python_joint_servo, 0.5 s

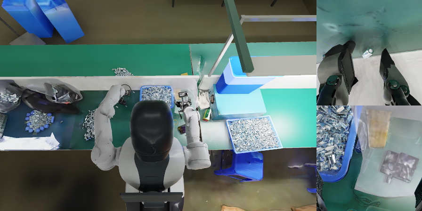R joints -89 -80 92 -125 -76 -3 63, 457 -230 189, 80 15 -59, 17 -99 -2, 121. L joints 7 -74 46 -31 148 11 24, 623 261 15, 41 -15 -90, 35 94 0, 28. Camera -45 -31 1319, 37 0 -93, -1 -100 0
right.servo_j([-1.551, -1.395, 1.599, -2.190, -1.331, -0.060, 1.107])
right.gripper.move(0.121)
left.servo_j([0.119, -1.294, 0.807, -0.538, 2.583, 0.192, 0.427])
left.gripper.move(0.028)

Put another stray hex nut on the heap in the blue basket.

left.servo_j([0.138, -1.306, 0.802, -0.505, 2.576, 0.205, 0.433])
left.gripper.move(0.029)
